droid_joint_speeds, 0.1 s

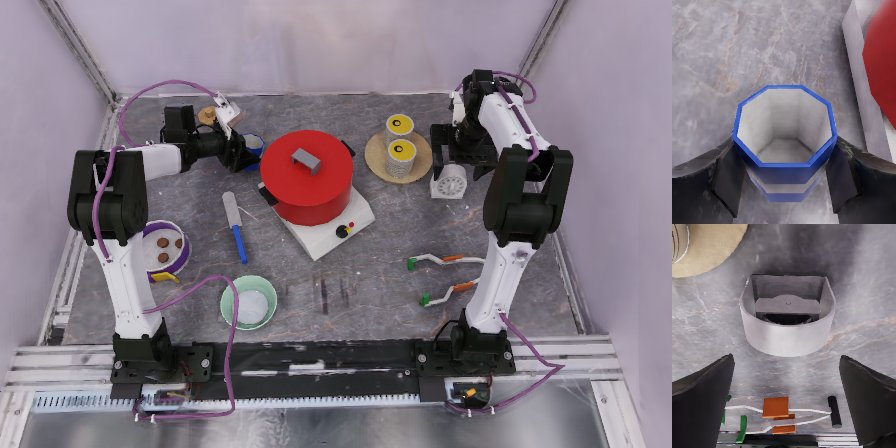R joints -5 120 101 -62 0 -2, 407 -338 96, 16 1 -99, -4 -100 -2, 87. L joints -2 125 78 8 50 29, 511 160 61, 45 -80 -38, -86 -51 6, 60. Camera -150 -31 903, 47 -2 -88, -2 -100 1

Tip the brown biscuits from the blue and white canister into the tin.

[0.00, 0.00, 0.00, 0.00, 0.00, 0.00, 0.00, 0.05, 0.79, 0.63, 1.23, 0.12, -0.91, 0.78]
